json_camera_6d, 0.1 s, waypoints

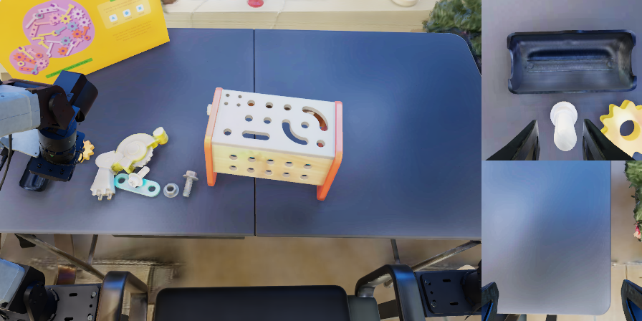R 479 -137 500, -2 1 100, 100 -3 2, 98. L -375 17 702, -41 40 82, 11 -87 48, 37. Camera 670, 1 -48 -88
{"right": {"position": [0.479, -0.137, 0.500], "rotation": [-0.027, -1.000, 0.010, 0.999, -0.027, 0.022], "gripper": 0.098}, "left": {"position": [-0.375, 0.017, 0.702], "rotation": [-0.903, -0.291, -0.316, 0.113, -0.870, 0.480], "gripper": 0.037}}

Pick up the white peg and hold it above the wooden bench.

{"right": {"position": [0.479, -0.137, 0.500], "rotation": [-0.027, -1.000, 0.010, 0.999, -0.027, 0.022], "gripper": 0.098}, "left": {"position": [-0.379, 0.017, 0.703], "rotation": [-0.905, -0.293, -0.308, 0.117, -0.869, 0.481], "gripper": 0.036}}
